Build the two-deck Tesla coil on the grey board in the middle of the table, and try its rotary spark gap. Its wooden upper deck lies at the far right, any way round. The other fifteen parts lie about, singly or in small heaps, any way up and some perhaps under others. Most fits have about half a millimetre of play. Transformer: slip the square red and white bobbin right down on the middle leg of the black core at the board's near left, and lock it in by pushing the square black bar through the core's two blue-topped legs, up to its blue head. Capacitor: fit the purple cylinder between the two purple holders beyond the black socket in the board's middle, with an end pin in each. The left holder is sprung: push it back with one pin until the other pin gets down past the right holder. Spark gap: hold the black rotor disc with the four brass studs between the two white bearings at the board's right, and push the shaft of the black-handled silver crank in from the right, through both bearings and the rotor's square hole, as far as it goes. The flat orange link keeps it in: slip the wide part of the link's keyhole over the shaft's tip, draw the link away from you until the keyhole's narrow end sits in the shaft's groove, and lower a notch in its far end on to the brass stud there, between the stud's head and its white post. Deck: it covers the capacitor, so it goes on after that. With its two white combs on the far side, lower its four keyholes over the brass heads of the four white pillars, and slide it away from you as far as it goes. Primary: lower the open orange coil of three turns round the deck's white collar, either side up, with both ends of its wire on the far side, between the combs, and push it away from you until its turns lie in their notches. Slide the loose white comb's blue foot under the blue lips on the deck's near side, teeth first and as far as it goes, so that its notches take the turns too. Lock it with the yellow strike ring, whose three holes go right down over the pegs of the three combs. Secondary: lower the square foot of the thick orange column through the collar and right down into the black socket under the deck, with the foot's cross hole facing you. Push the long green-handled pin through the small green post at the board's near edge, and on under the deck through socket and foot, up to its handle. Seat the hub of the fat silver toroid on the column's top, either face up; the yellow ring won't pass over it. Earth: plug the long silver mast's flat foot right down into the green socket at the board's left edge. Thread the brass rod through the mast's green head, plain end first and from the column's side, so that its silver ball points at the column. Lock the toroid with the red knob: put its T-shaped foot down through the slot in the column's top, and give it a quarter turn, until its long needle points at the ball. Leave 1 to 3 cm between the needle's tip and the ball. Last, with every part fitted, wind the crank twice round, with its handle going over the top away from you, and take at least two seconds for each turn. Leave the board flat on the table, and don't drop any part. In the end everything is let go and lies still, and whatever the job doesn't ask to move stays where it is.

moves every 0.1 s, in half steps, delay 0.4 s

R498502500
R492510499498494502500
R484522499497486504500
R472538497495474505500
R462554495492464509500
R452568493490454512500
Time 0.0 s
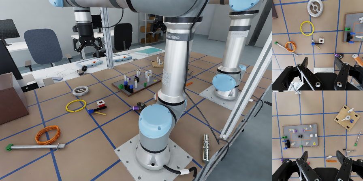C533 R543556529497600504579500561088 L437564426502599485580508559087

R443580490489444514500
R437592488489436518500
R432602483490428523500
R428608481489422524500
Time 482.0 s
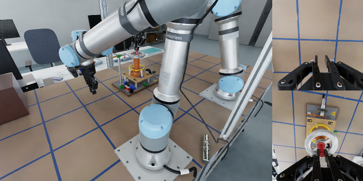C533 R500572504481597482570501429017 L436608412500600500434500575027

R500502500500562500490
R500502500500562500490
R500502500500562500490
R500502500500562500490
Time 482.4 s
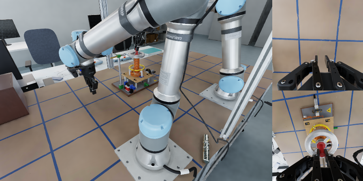C533 R500572504477596487550501413017 L436608412500600500434500575027

R500502500498562500490
R500502500498562500490
R500502500498562500490
R500500500500548500490
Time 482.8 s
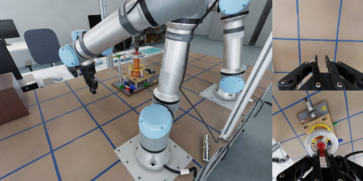C533 R500572504474596494526501403017 L436608412500600500434500575027

R500500498500534500490
R500500498500520500490
R500500498500510500490
hold
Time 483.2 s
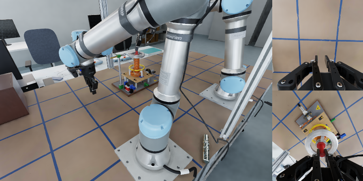C533 R500572504473596500501500400017 L436608412500600500434500575027

hold
hold
hold
hold
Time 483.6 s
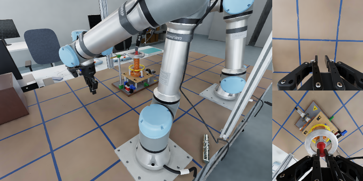C533 R500572504473596502493501400017 L436608412500600500434500575027

R500500500500500500515
R500500500500500500515
R500500500500500500515
R500500500500500500515
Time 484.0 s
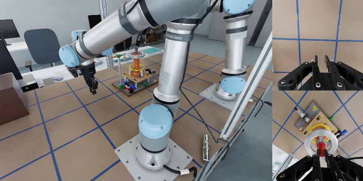C533 R500572504473596503492500400017 L436608412500600500434500575027

R500500502500500500507
hold
hold
hold
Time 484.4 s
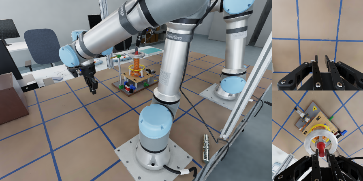C533 R500572504474596503492500400032 L436608412500600500434500575027

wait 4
R504488501
R506476499
R511466498
R509468498
R511462498
R511460498
R511456498
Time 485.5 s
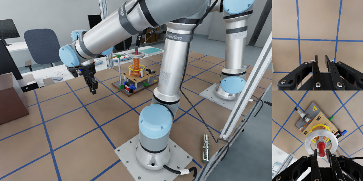C533 R500571504474596502492500400032 L436608412500600500434500575027

R513452498
R511456498
R509466498
R507476497
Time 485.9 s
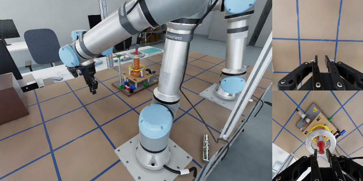C533 R501567504474596502492500400032 L436608412500600500434500575027

R504486499
R502492498
R502494498
hold
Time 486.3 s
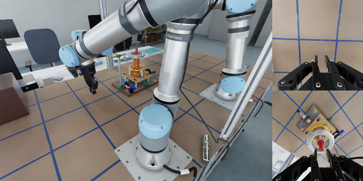C533 R502563504474596502492500400032 L436608412500600500434500575027

hold
hold
hold
hold
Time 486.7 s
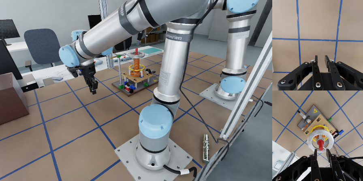C533 R503561504474596503492500400032 L436608412500600500434500575027

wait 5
R500490500
R500478500
R500466500
R498464500
R498460500
R498458500
R498454500
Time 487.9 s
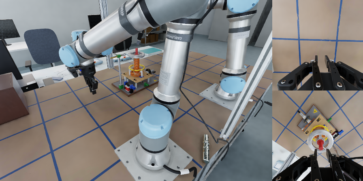C533 R503560504474596503492500400032 L436608412500600500434500575027

R500452500
R500450500
R500452500
R500450500
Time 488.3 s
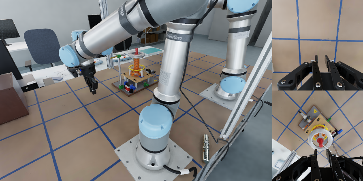C533 R503555504474596503492500400032 L436608412500600500434500575027

R500450500
R500450500
R500448500
R500448500
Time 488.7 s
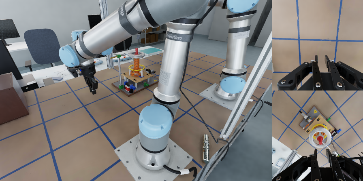C533 R503550504474596503492500400032 L436608412500600500434500575027

R498458500
R498470500
R498482500
R500490498
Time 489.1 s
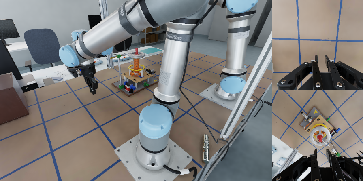C533 R503544504474596503492500400032 L436608412500600500434500575027

R500494498
hold
hold
hold
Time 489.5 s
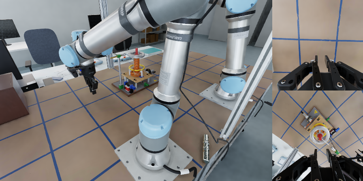C533 R503541504474596503492500400032 L436608412500600500434500575027

hold
R501506504500498500500
R502518513498494500500
R506536525496490497500
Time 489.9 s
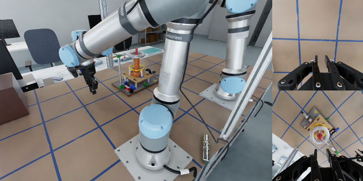C533 R503540504474596503492500400032 L436608412500600500434500575027

R511560541492484497500
R516586556491478496500
R526610572489472496500
R534630583486466497500
R544648593482462499500
R555662600479458502500
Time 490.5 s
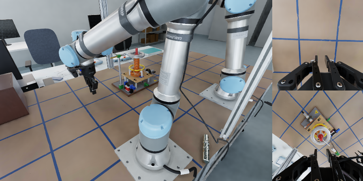C533 R504544507474597500497499400032 L436608412500600500434500575027

R564672603479456506500
R577678603477454512500
R585680601476454518500
R594678597477454524500
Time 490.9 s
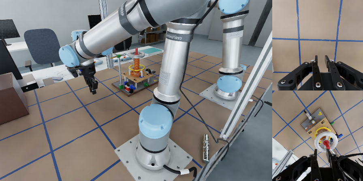C533 R508560517476597490511493401032 L436608412500600500434500575027

R602674590476456530500
R607668583479458535500
R609660573481462539500
R608650564484466542500
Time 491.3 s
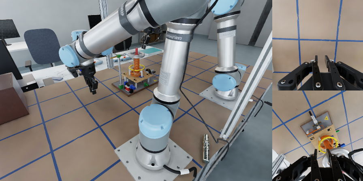C533 R517581530475594476530484406032 L436608412500600500434500575027

R606636554488470545500
R601624547492474545500
R595610538494478544500
R588596530498482542500
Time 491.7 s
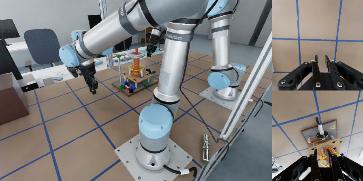C533 R529601539467587463549482414032 L436608412500600500434500575027

R577580524499486538500
R566566518500490533500
R552552514501492527500
R537536509502494521500
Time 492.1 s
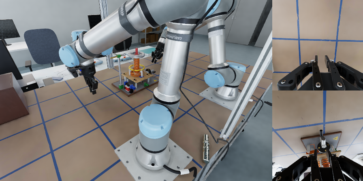C533 R541615545456578456560489421032 L436608412500600500434500575027

R524524504502496513500
R514514503501498508500
R508508501
R504506501
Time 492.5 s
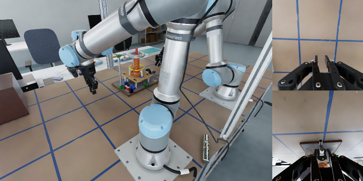C533 R549623547448572454565498424032 L436608412500600500434500575027

R502504498
R502504498
hold
hold
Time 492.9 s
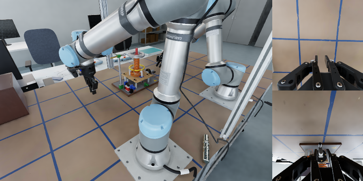C533 R550624548446571454565500424032 L436608412500600500434500575027

hold
hold
hold
R492506497
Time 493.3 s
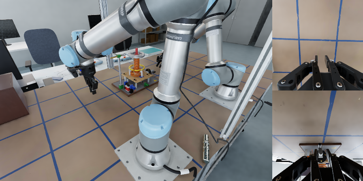C533 R551625548446570454565500424032 L436608412500600500434500575027

R485516493
R480522488
R474526485
R475526483
R477526484
R479524484
R480522486
R482520487
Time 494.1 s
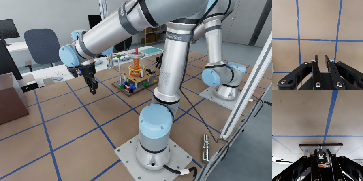C533 R548627546446571454565500424032 L436608412500600500434500575027

R484518489
R487514492
R489512492
R491512492
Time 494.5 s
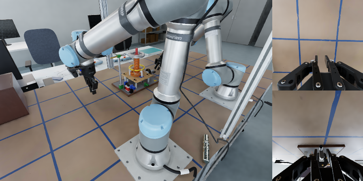C533 R546630545446571454565500424032 L436608412500600500434500575027

R491510492
R491510492
R491510492
R491510492
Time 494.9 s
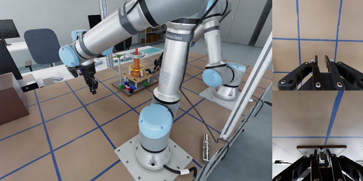C533 R544632544446571454565500424032 L436608412500600500434500575027

R491508492
R493508493
R493508493
R495506495
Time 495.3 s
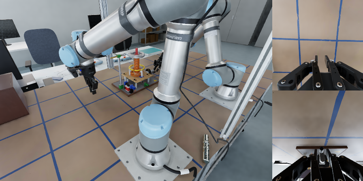C533 R543633543446571454565500424032 L436608412500600500434500575027

R495506495
R495506495
R495506495
R495506495
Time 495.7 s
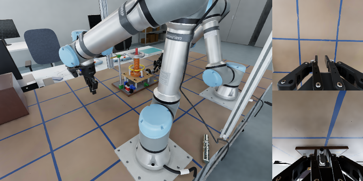C533 R543634542446571454565500424032 L436608412500600500434500575027

R495506495
R493506495
R493506495
R493506495
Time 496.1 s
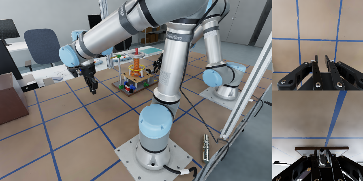C533 R542635542446571454565500424032 L436608412500600500434500575027

R495504495
R497502495
hold
hold
